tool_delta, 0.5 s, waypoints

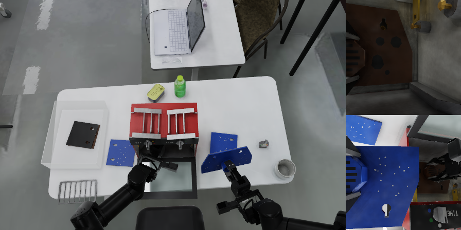R 201 1141 332, -39 25 88, -6 -97 25, 50. L -59 1218 529, 40 0 92, 0 100 0, 50. Camera 1329, -2 89 45, 100 2 0

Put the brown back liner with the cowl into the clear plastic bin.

R500500500500500500458 L550484338493500496458
